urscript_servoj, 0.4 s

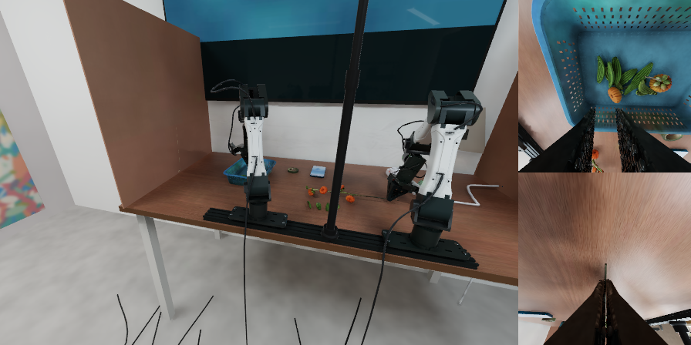R joints -9 109 63 -50 -18 74, 302 -245 21, -4 31 -95, -99 -11 1, 1. L joints 22 113 88 -68 1 -64, 331 384 98, -3 -3 -100, 100 -7 -2, 29. Camera -597 77 459, 89 25 -38, 27 -96 0
servoj([-0.1525, 1.9032, 1.1043, -0.8669, -0.3130, 1.2855]) # right
rq_move(253) # right
servoj([0.3862, 1.9734, 1.5414, -1.1865, 0.0118, -1.1242]) # left
rq_move(174) # left

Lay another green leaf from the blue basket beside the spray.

rq_move(254) # right
servoj([0.4504, 2.0814, 1.5578, -1.0764, -0.0030, -1.1943]) # left
rq_move(173) # left
